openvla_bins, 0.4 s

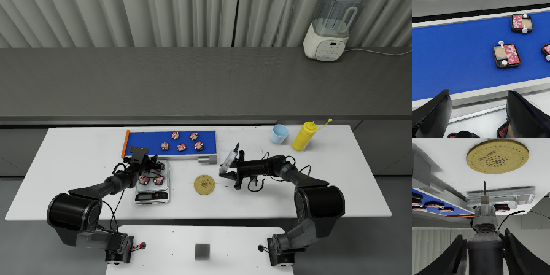R 68 134 887, -84 16 52, -19 81 -56, 33. L -250 85 966, 13 -27 95, 98 17 -8, 50. Camera 933, 0 -57 -82

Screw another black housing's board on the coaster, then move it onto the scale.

128 128 128 128 128 128 21 146 105 143 126 122 115 133
